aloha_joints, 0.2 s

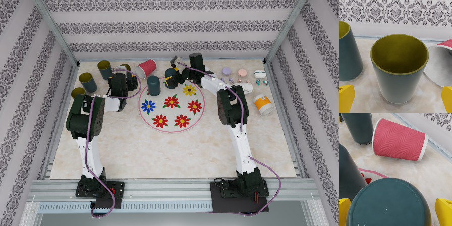R joints 18 144 113 -3 -39 -21, 574 2 84, 40 80 -44, 89 -46 -3, 86. L joints -8 117 61 34 -14 -6, 542 248 97, 92 8 -37, 9 -100 -1, 87. Camera -162 -1 955, 50 1 -87, 0 -100 -1
[-0.138, 2.035, 1.065, 0.588, -0.248, -0.110, 0.93, 0.316, 2.517, 1.978, -0.059, -0.673, -0.373, 0.93]

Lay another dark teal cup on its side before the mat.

[-0.138, 2.035, 1.065, 0.588, -0.248, -0.110, 0.93, 0.309, 2.439, 1.987, -0.141, -0.677, -0.389, 0.93]
